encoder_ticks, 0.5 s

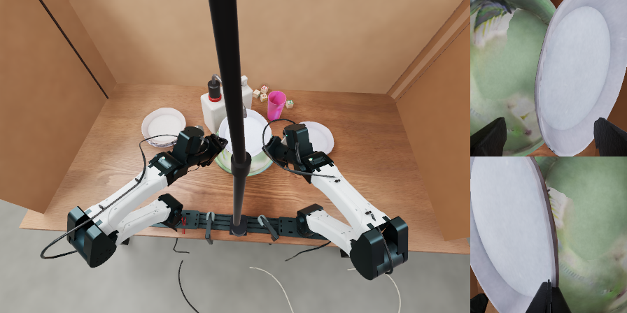R joints 27 54 38 -24 -14 59, 248 -80 190, 55 54 -64, -19 -67 -72, 3. L joints -34 45 34 -22 5 -71, 234 84 201, 65 -53 -55, 25 -54 81, 62. Camera -187 6 878, 49 3 -87, 7 -100 1
2360,2657,2477,1771,1885,2715,3,1657,2561,2431,1796,2099,1239,62

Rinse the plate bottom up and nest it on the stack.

2358,2636,2467,1788,1877,2704,0,1650,2589,2420,1837,2091,1237,40
